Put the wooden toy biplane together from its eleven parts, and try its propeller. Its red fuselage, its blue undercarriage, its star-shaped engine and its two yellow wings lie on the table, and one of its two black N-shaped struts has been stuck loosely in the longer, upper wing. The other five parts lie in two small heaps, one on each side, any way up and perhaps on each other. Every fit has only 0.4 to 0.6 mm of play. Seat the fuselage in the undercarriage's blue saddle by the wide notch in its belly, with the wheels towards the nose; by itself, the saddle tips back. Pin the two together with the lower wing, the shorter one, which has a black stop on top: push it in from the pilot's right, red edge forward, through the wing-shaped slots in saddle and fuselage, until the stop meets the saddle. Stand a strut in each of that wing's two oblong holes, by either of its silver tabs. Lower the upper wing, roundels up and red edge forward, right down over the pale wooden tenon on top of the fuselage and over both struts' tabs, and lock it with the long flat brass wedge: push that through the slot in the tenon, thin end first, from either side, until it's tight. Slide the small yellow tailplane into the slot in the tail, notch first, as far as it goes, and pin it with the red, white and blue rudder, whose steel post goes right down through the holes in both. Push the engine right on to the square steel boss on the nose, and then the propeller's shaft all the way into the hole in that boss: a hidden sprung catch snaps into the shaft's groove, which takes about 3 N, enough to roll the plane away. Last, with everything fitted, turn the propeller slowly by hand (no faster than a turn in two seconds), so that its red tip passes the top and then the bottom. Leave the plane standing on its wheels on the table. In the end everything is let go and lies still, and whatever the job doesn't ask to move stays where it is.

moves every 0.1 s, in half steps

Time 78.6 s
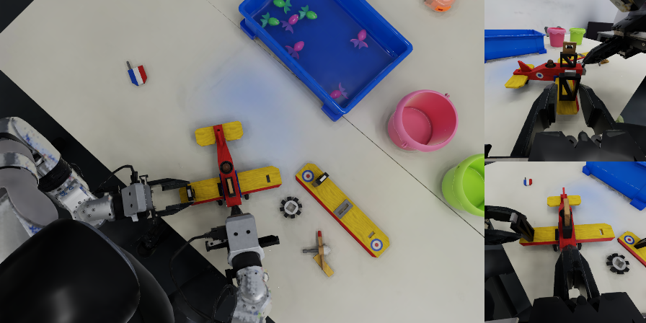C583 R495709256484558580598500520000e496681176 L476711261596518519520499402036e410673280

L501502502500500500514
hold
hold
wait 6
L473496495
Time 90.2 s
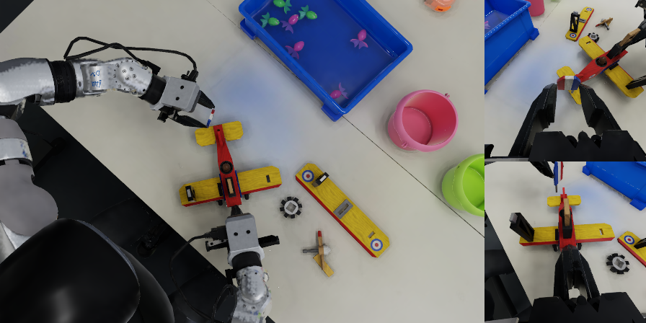C583 R495709256484558580598500520000e496681176 L484706297575560474465502406032e415651293

L521486499493494486490
L519494499493496488490
L517498500493494488490
L518498502495494487490
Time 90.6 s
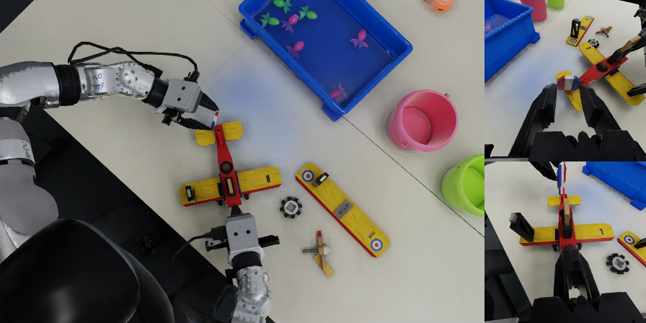C583 R495709256484558580598500520000e496681176 L486708296579555473468500405032e416654293

L515496501496494489490
L512492504498496490490
L508492504500498494490
L508492504
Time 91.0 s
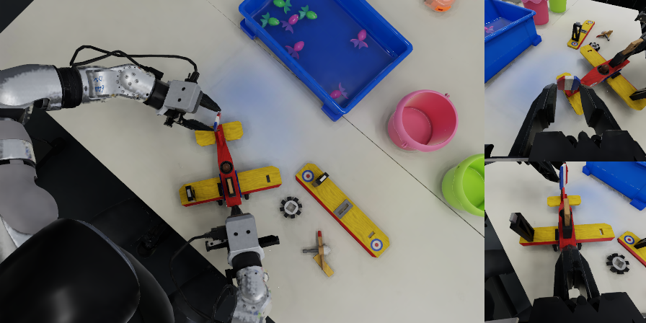C583 R495709256484558580598500520000e496681176 L487708295581553474469500405032e416655292

L506492504
L505492502
L505492502
L505492502
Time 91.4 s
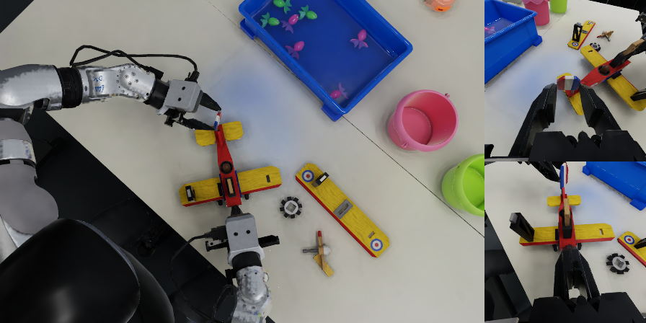C583 R495709256484558580598500520000e496681176 L487708296581552474470500405032e416655292

L505494502
L503496501
L503496501
hold
